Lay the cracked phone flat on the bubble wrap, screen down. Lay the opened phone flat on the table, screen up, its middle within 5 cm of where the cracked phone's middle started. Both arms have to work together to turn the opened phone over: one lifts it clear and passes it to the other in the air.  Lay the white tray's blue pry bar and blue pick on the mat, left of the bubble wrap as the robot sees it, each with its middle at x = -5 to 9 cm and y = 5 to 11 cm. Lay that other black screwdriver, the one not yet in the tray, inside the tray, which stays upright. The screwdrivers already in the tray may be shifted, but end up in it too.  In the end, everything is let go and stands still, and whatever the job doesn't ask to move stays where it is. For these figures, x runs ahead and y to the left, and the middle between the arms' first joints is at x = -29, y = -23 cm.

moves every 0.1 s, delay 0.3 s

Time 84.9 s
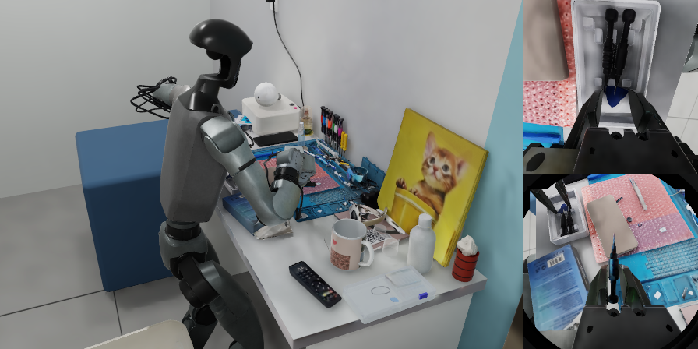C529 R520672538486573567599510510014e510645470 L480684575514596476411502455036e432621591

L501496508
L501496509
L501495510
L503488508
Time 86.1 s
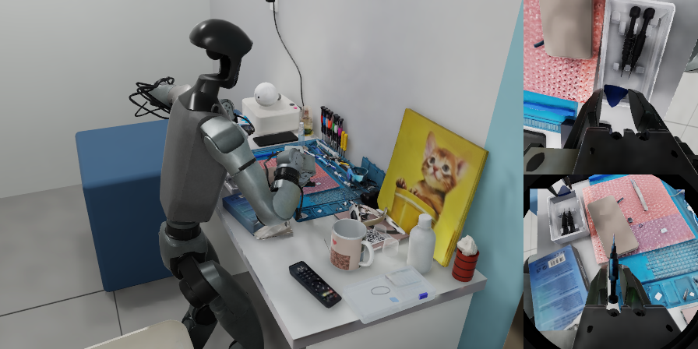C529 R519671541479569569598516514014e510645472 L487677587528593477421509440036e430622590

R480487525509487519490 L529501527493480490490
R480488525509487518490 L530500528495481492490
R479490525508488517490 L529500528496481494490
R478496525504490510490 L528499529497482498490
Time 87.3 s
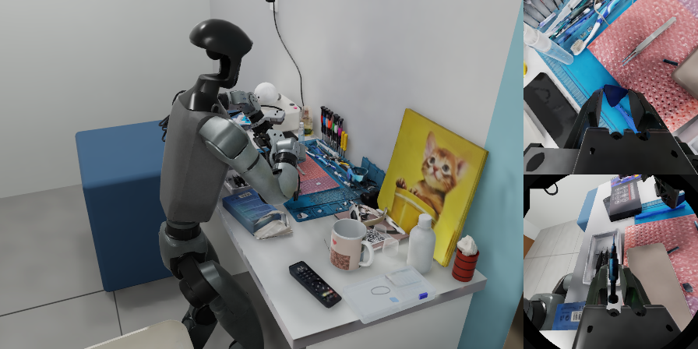C529 R497670567448560562585531542014e511646496 L518677614552585491471508405036e454633595

R489509511493498489490 L514494516500490500490
R492510508493498489490 L508498514500491501490
R493510507492498487490 L508499512501491501490
R493506506494498490490 L509496509501494499490
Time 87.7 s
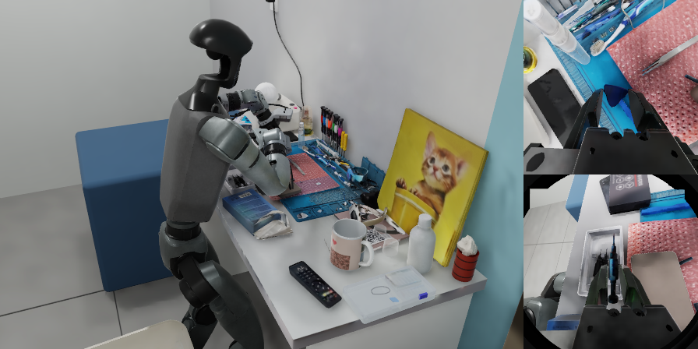C529 R492674572455571555588524541014e509644505 L523677620549587496483506402036e463633595

R496507504495499492490 L507498508502496499490
R498507504495499493490 L506499507
R495506506497499494490 L508500507
R496507505498500496490 L508499506502500497490
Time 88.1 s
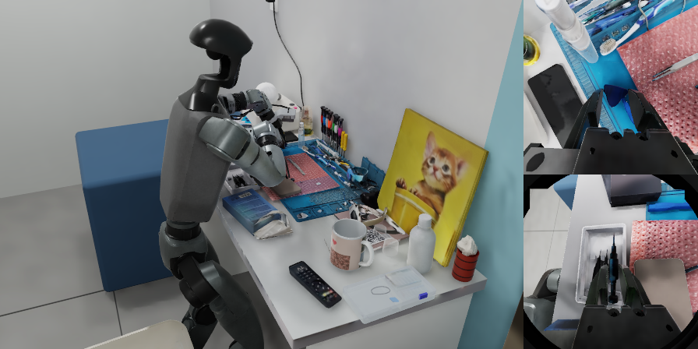C529 R490677573462579548590517541014e507642510 L523679622547588499490504401036e467633595

R498505503 L508496505502500497490
R498504504 L508496505502501497490
R497504505 L509497505502501497490
R496503504 L508496504
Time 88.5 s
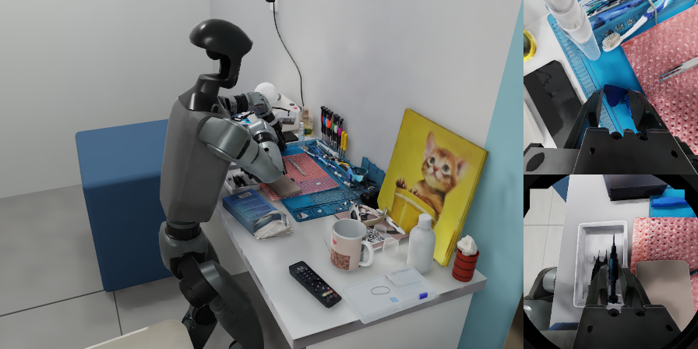C529 R489679575466582545590515541014e506641513 L524682623547588500491504400036e468634594

R496503504 L508496504
R496503504 L507497503
R497502503 L506497503
R498501502 L505496502
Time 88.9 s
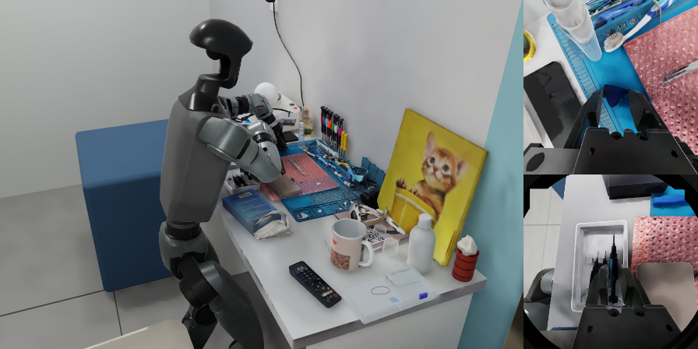C529 R489680575466582545590515541014e505641513 L525683623548588500491505401036e469634594

R498500502 L505496501
R499500501 L505496501
R498500501 L505496501
R498499501 L504496501
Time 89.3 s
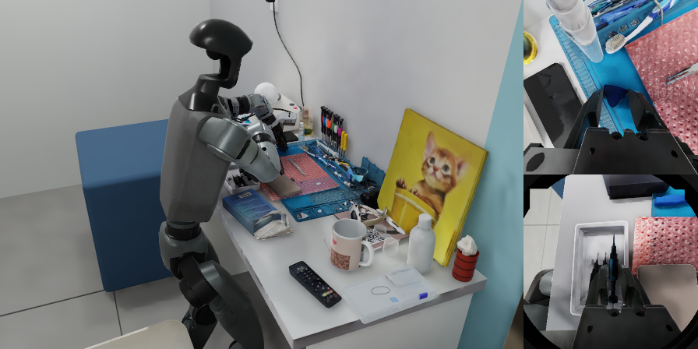C529 R488681576466582545590515541014e505641514 L525683624548588500491506401036e470634593

R498499501 L503496501
R499499501 L503496501
L502497501
L501498501
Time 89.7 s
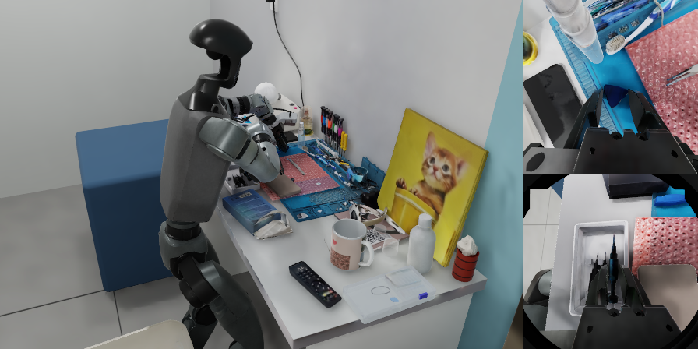C529 R488681576466582546590514541014e504641514 L526683624548588501491506401036e470634593

hold
hold
R499503501 L500499501500500500514
R499506501500499500490 L500499501500500500510
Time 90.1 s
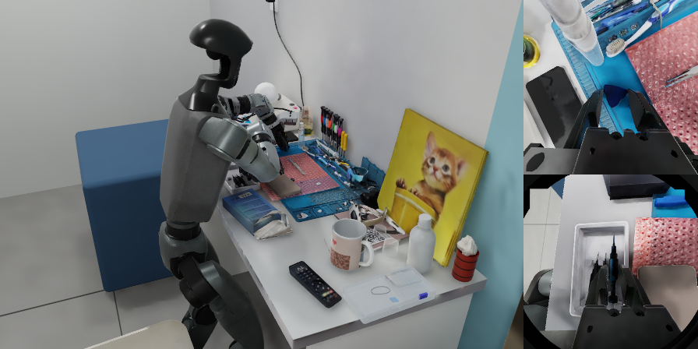C529 R488681576466582546590514541014e504641514 L526683624549587501490506401036e470634593

R499509501 L500499501500500500507
R499510500
R499507500500499500514 L497491499
R500504500500499500505 L494482498
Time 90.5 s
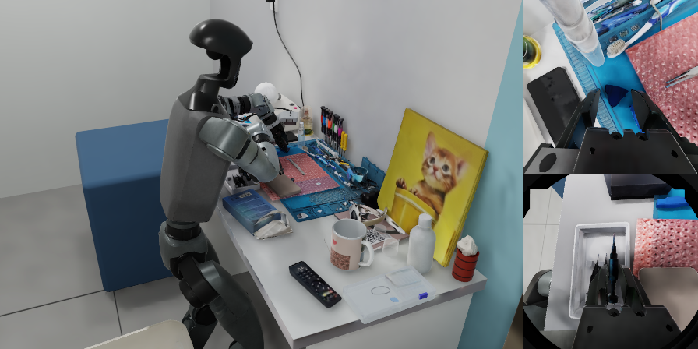C529 R487682577466582546590514542014e504641514 L526682624549587501490507401045e470634594

L487474493499500500513
R501502499 L484471488498500499513
R501493499 L480469485498500499522
R501485499 L480468484498500497516
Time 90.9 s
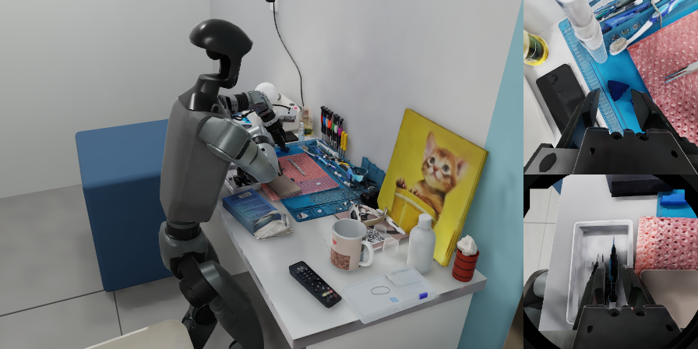C529 R487683577466582546589514543019e504641514 L523678625548588503491508401050e466632595

R503476498503501502514 L482471486499500497519
R505473496506502504514 L485473487499501497511
R507474495509502506538 L493481492499500497506
R504478495509501507531 L498489496
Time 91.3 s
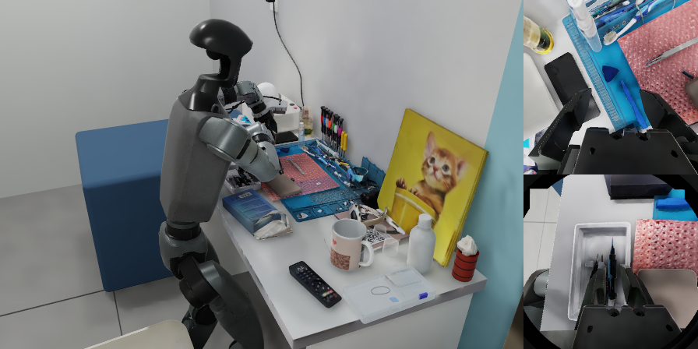C529 R488679577467582547590512543023e505641513 L514670621546589501491506401076e457629597

R504483496508501506518 L502495498
R503486497507500505500 L500498500
R501490499505500504500
R501492499504500504521
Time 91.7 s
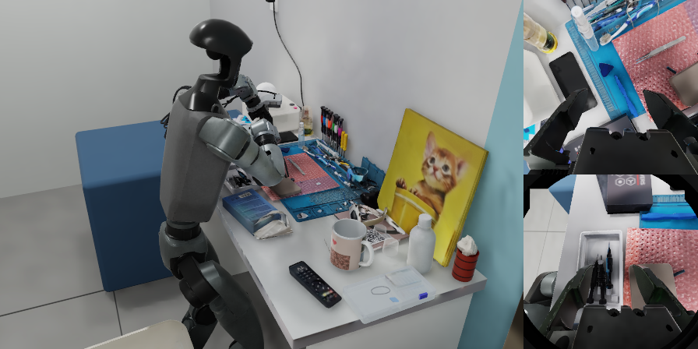C529 R491672575464575555590512542061e508642509 L512665619548588501491506401081e453627597

R501492498504500504521
R502492497504500504512
R502491497504500503500
R502491498505501504500
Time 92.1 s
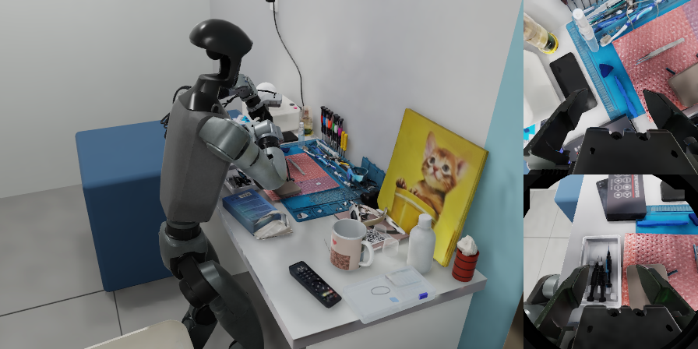C529 R492670575463571559590512542079e508643507 L512665619549587501491506401081e453627597

R501493498503500503500
R500496499
R499498499
hold
